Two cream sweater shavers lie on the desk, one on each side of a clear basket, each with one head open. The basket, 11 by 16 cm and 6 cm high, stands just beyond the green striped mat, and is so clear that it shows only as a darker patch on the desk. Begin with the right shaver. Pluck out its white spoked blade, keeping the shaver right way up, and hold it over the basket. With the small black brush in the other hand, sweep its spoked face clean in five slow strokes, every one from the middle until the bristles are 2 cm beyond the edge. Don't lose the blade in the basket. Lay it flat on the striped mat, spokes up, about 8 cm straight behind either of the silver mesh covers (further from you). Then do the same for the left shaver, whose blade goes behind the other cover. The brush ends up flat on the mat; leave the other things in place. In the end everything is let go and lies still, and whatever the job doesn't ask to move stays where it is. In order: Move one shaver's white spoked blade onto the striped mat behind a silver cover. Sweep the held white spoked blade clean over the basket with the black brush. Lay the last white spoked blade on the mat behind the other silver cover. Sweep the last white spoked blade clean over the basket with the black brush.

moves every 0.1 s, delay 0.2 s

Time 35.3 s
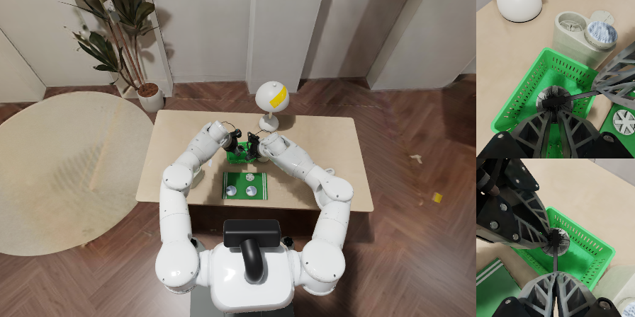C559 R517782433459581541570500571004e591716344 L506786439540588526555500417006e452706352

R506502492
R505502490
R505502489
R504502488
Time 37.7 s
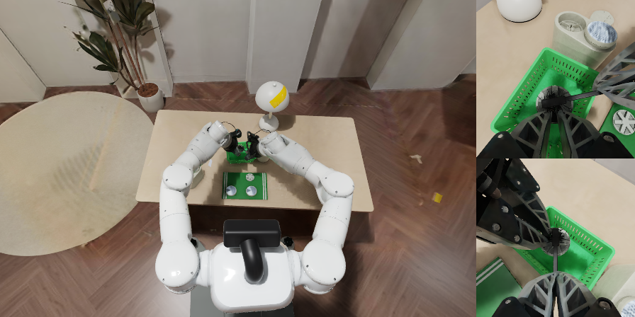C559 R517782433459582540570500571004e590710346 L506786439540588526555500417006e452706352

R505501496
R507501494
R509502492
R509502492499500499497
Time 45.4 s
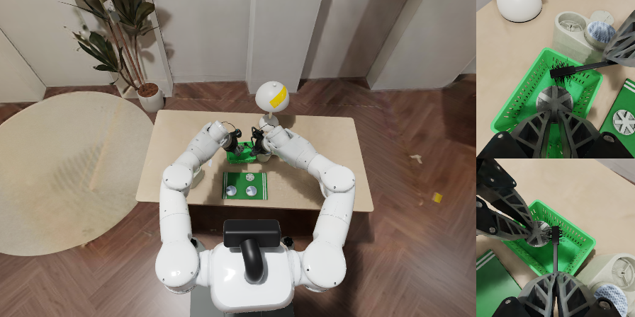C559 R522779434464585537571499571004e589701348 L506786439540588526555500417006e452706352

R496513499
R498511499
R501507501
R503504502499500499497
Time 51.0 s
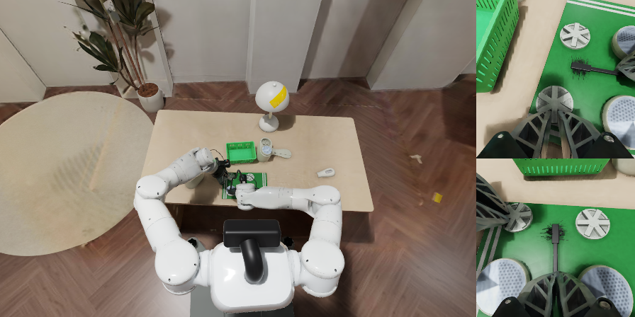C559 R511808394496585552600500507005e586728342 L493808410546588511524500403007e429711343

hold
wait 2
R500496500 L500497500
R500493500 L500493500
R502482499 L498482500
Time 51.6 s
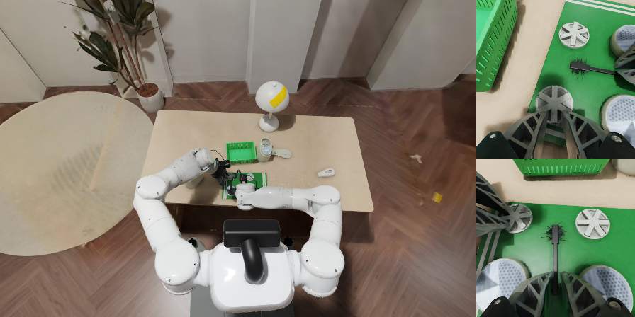C559 R511808394496585552600500507014e586728342 L493808410546588511524500403014e429711343

R506474499 L496472500
R513465496 L489463496
R520461491 L483458490
R524459489 L480456489
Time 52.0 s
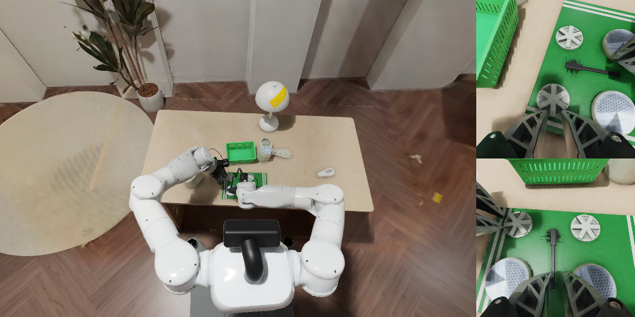C559 R513801393497586552600500506014e589725342 L491802408545589510524499403014e425707341

R524460489 L480457488
R517470493 L486468492
R510480496 L491478496e487496487
R505490498e505487501 L497489498e494501494
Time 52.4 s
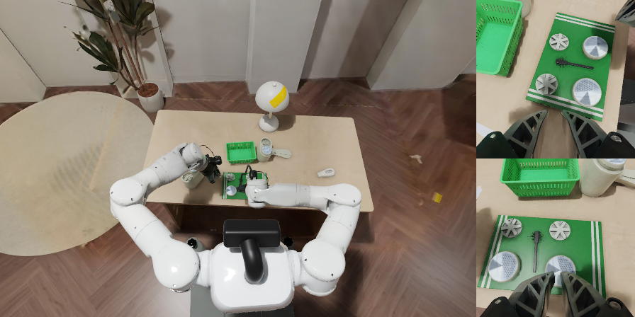C559 R522786388497586552600500506014e599718339 L483787402545589511524499403014e415700334

R503495500e501489503 L501493502
R502498501 L502496502
L502496502
L502496502
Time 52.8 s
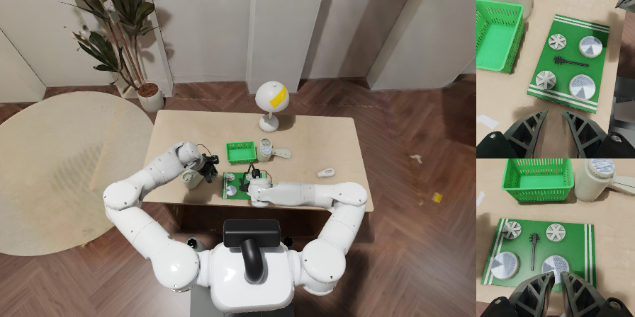C559 R524783387496585552600500507014e602714339 L481784401545589511524500403014e412699331

L502496502
L502497502
L501498502
L500498502
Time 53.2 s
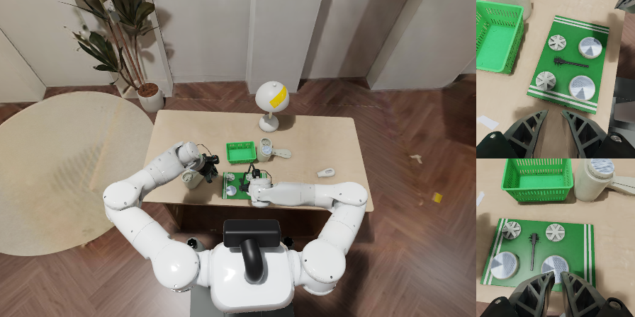C559 R524783387496585552600500507014e602714339 L481783401545589511524500403014e412699331

L500499501
hold
hold
hold
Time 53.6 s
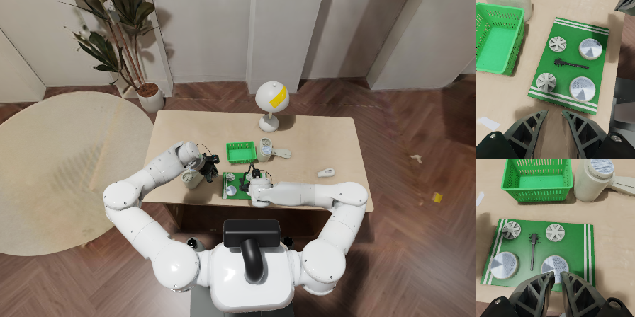C559 R524783387496585552600500507014e602714339 L481783401546588511524500403014e412699331

hold
hold
hold
hold
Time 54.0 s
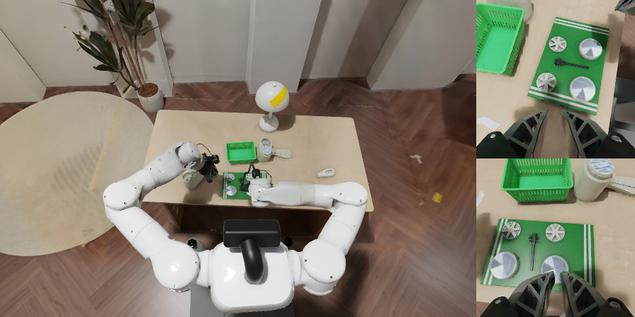C559 R524783387496585552600500507014e602714339 L481783401546588511524500403014e412699331

hold
hold
hold
hold
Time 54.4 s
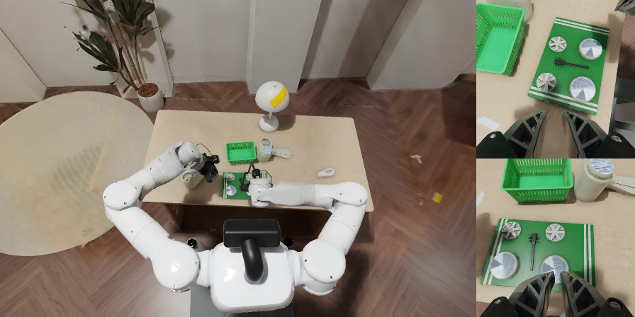C559 R524783387496585552600500507014e602714339 L481783401546588511524500403014e412699331

hold
hold
hold
hold
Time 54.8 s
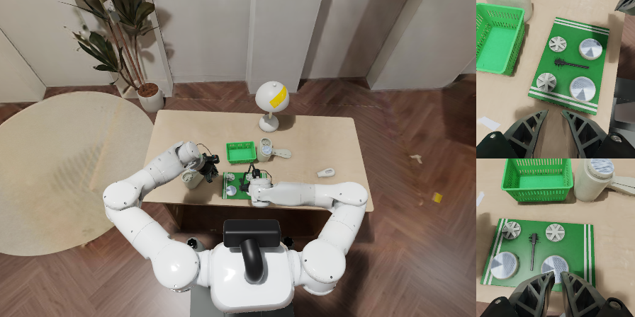C559 R524783387496585552600500507014e602714339 L481783401546588511524500403014e412699331

done
